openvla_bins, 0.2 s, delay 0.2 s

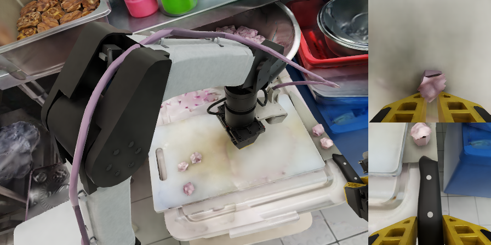R 343 124 509, -8 -19 98, 95 -33 1, 23. L 126 38 593, 16 56 81, 39 72 -58, 9. Camera 561, -17 -53 -83

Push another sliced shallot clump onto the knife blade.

128 128 128 128 128 128 0 139 124 129 131 132 129 27
